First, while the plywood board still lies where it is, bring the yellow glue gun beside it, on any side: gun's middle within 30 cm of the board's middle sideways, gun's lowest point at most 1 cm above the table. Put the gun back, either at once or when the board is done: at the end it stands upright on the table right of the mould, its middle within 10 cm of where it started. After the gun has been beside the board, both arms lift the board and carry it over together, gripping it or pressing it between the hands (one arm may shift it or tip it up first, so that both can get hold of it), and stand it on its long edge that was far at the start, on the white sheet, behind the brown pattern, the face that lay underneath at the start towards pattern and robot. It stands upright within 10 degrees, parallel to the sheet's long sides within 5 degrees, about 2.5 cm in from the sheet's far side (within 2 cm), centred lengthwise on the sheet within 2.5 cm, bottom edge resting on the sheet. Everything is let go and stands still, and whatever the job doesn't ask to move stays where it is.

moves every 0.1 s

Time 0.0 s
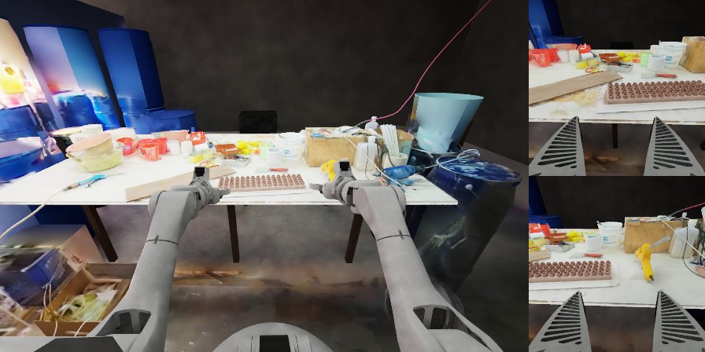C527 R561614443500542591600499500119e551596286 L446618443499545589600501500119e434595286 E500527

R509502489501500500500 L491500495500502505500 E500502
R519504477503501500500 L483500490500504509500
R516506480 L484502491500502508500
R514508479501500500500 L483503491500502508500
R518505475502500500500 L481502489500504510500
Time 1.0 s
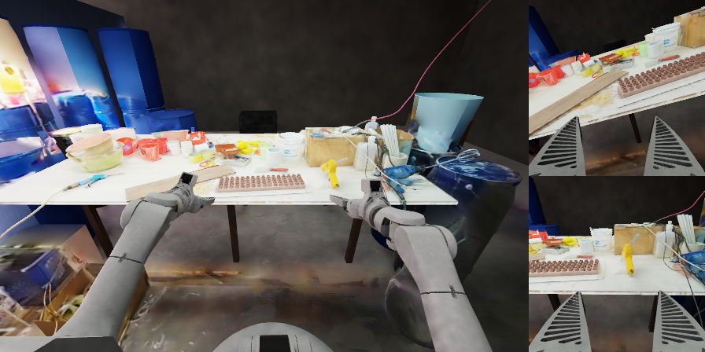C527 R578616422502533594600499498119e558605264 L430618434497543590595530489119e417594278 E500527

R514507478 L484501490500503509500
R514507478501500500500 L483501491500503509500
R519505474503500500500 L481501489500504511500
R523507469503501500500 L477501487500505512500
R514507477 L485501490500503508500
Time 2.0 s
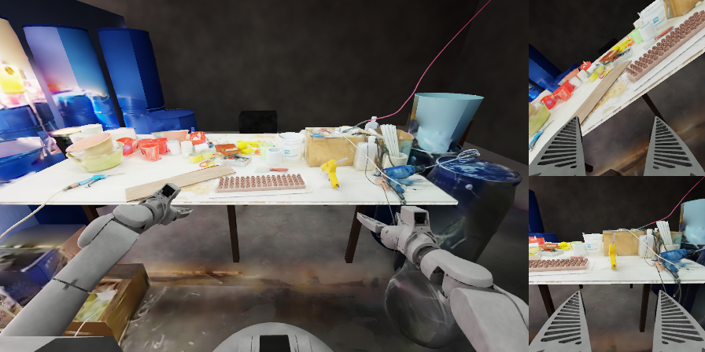C527 R596620400505525597600499495116e561606239 L413618424494542591578558478117e399586265 E500527

R519504474503500500491 L482501488500504510490
R522507469503501500500 L477500487500505512500
R514508477 L485502490500504509500
R514508477501501500493 L485502490500503509488
R519506474503500500493 L482501489500504511487
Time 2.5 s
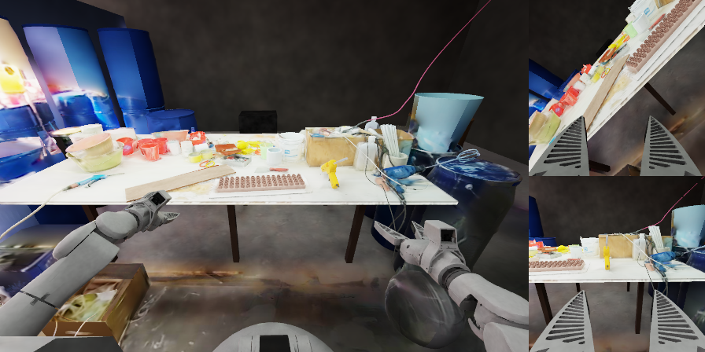C527 R605621388506520598600499494104e562604229 L404618419493540591566571474098e392580259 E500527

R523508469503501500500 L478501487500505512494
R515507478 L485502490500504508500
R514507478501500501493 L484505489500503509487
R519506473503500501493 L480503488500504511487
R524508469503501500500 L477504486499504512494
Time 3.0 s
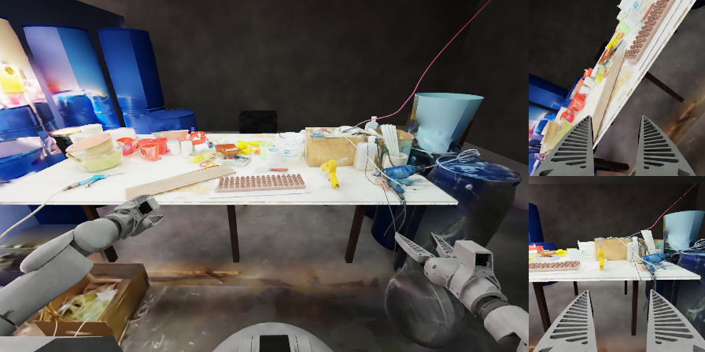C527 R615623376506515599600500494094e562602222 L395617414493538592551581471081e387574252 E500527

R515507478 L484504490499503509500
R515506478502501500493 L484504489500504509487
R519505474503501500493 L479502488500504511487
R521507473 L478505486499504512494
R513505482501501500500 L486504490499503508500
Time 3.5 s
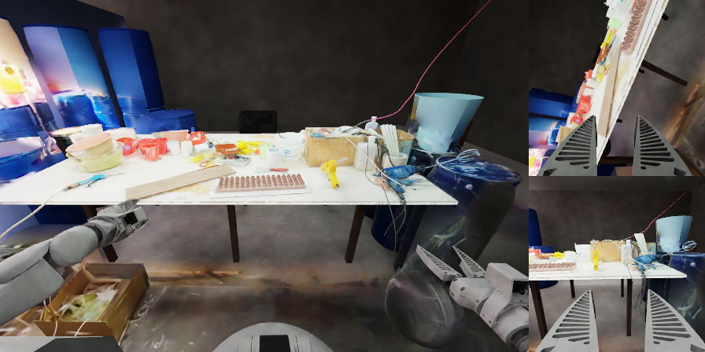C527 R623625365508512599600499492086e562600217 L387618409493537593535588468067e383567247 E500527

R508504487 L487504491500503507487
R507503490 L485502491500503508487
R507502491501500501500 L485504490499503508494
R505502492 L488504492499503507500
R505502493 L491503494500502505500
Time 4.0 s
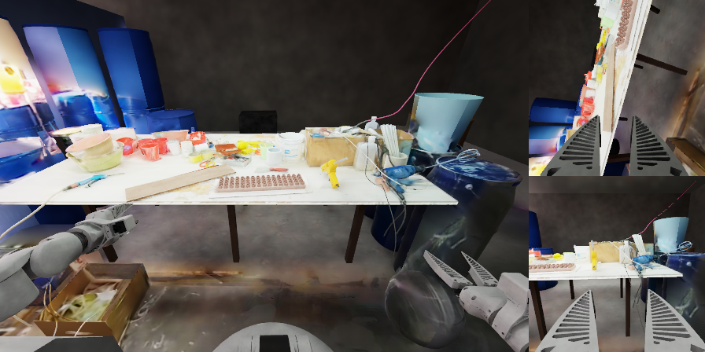C527 R626626361508510599600500492086e562600216 L381618405493536593523591467053e381563244 E500527

R503501495 L493502495500501504500
R502501497 L494502496500501503500
R501500498 L493501496500501503500
R501500498 L493501496500501504500
L493502496500501504500
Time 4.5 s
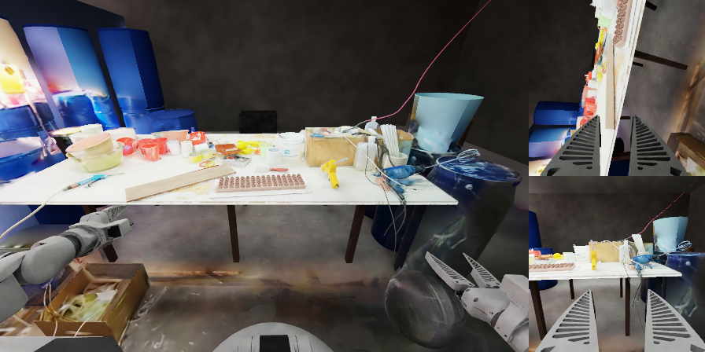C527 R627626360508510599600500492086e562600216 L378618404492535593517593467053e380561242 E500527

L495502497500501503500
L497501498
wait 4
B505500502
B510501502
B515502503
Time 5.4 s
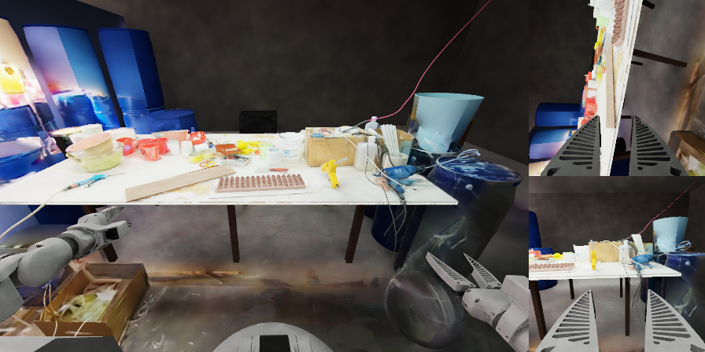C527 R627626360508510599600500492086e563600216 L377619403492535593515593467053e380560242 E500527

B519503503
B521503503
B522504503
B522504503
B522505504
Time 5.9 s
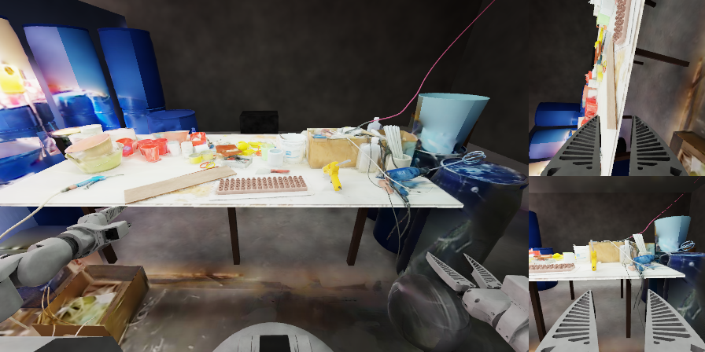C527 R628623360507510599600500493086e565596215 L378615401492535593515593467053e382557240 E500527

B522505504
B522505504
B522505503
B523505503
B523505503
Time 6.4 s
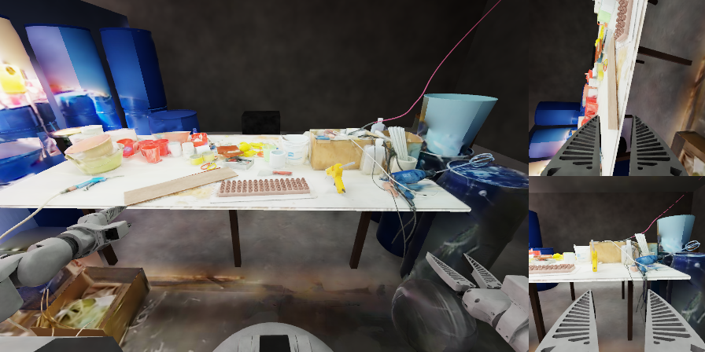C527 R627621361507510599600500493086e564594216 L376613401491535593516593467053e381554240 E500527

B523505504
B523505504
B522505504
B522505503
B522505503
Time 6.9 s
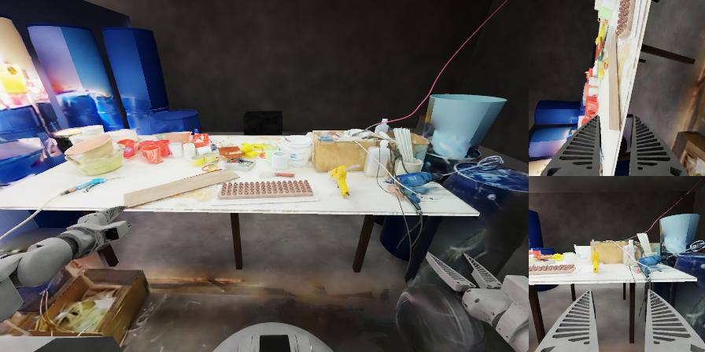C527 R626625358508510599600500491086e561599214 L376618403493535593515593467053e378559241 E500527

B522505503
B522505503
B522504504
B522504504
B522504504
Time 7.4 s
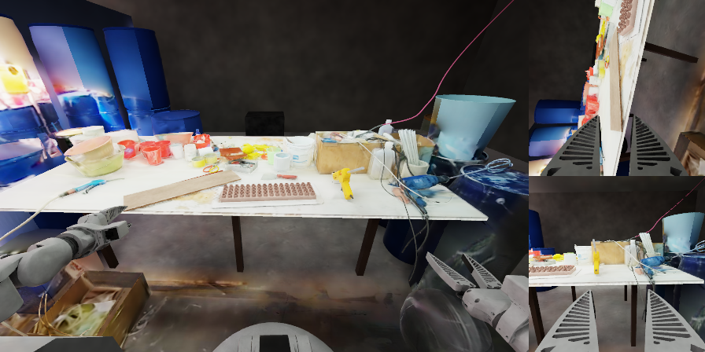C527 R632622364506510599600500494086e571595219 L381614402490535593516593467053e388556241 E500527

B523505503
B523505503
B523505503
B523505503
B522505504
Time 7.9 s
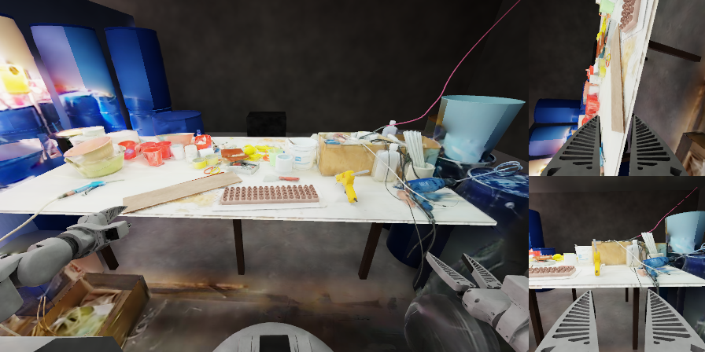C527 R629624360507510599600500493086e566597215 L378617400491535593516593467053e383558239 E500527

B522505504
B522505504
B522505503
B522505503
B522505503
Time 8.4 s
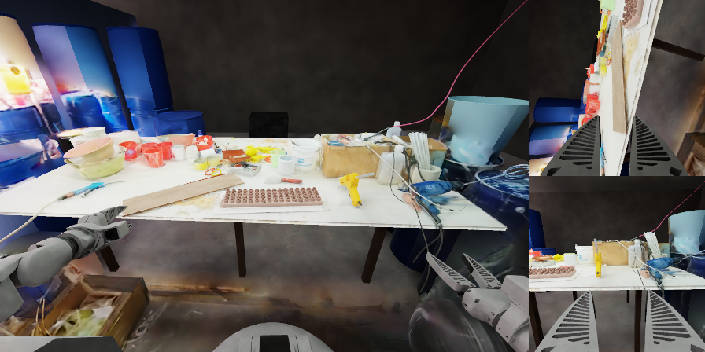C527 R626623362507510599600500493086e562596217 L375615403492535593515593467053e379557242 E500527

B522505504
B523504504
B523504504
B523504503
B523505503
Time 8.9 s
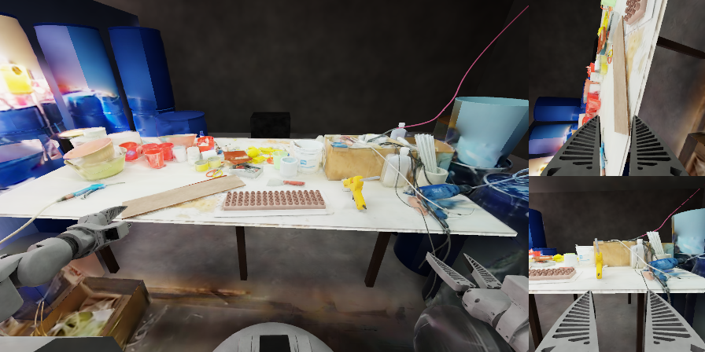C527 R628621359506510599600500494086e566594213 L377613397491535593516593467053e383554236 E500527

B522505503
B522505504
B522505504
B522505504
B522505504
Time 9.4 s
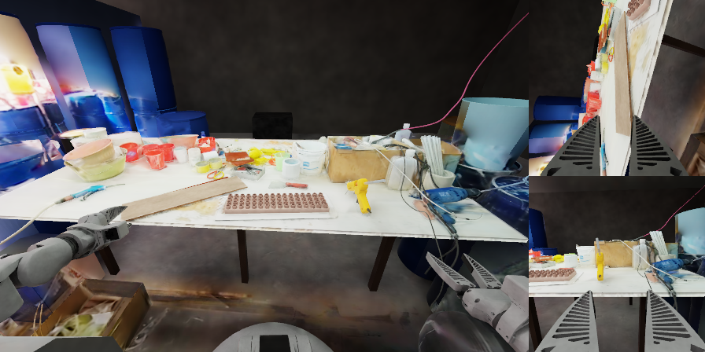C528 R626623359508510599600500492086e562596215 L376616402492535593515593467053e379557241 E500527

B522505503
B523505503
B523504503
B523504503
B523504504
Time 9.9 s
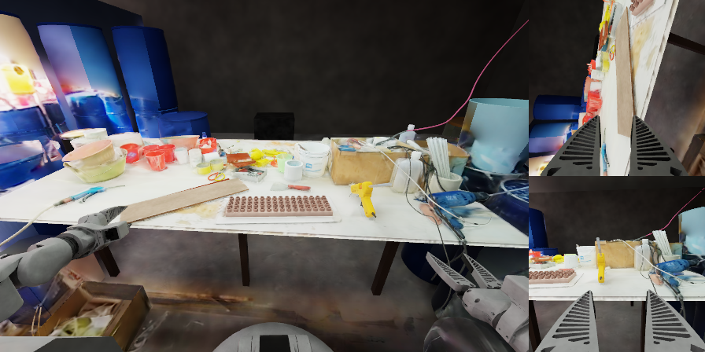C527 R629623361508510599600500492086e565596217 L378615403492535593515593467053e382557242 E500527

B522505504
B522505504
B522505503
B522505503
B522505503
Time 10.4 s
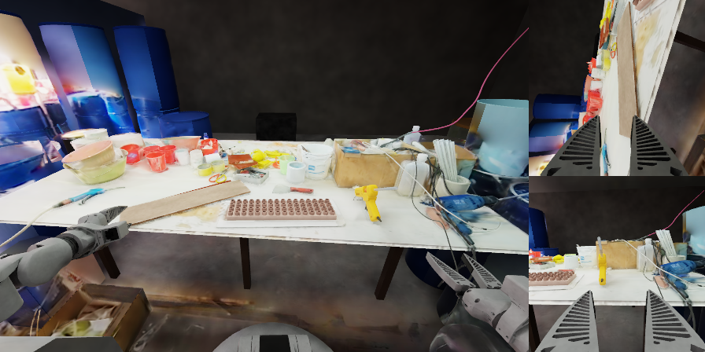C528 R630623362507510599600500493086e567596217 L380615403492535593515593467053e384557242 E500527

B523505503
B523504504
B523504504
B523504504
B522505504
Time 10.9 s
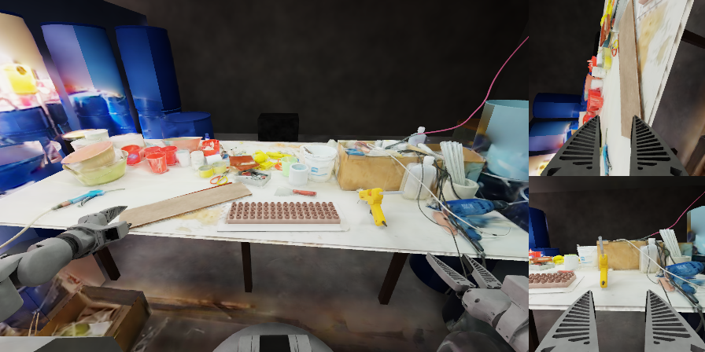C527 R626622361508510599600500492086e562595216 L376614403492535593515593467053e380556242 E500527

B522505503
B522505503
B522505503
B522505503
B523505504
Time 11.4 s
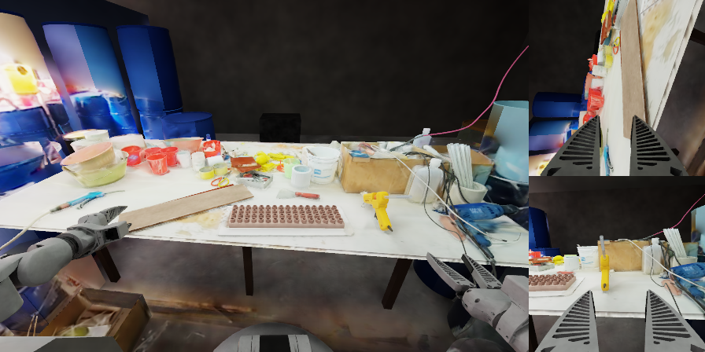C527 R630627361507510599600500493086e568600216 L379619401491535593516593467053e385561240 E500527

B523504504
B523504504
B523504503
B522504503
B522505503
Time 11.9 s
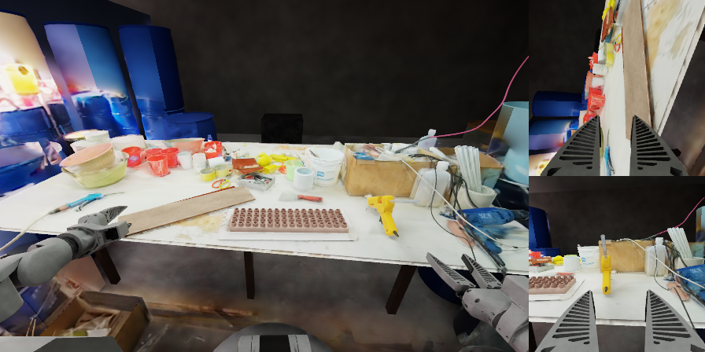C527 R627623358507510599600500493086e564596212 L376615397491535593516593467053e381557236 E500527

B522505504
B522505504
B522505504
B523505503
B523505503
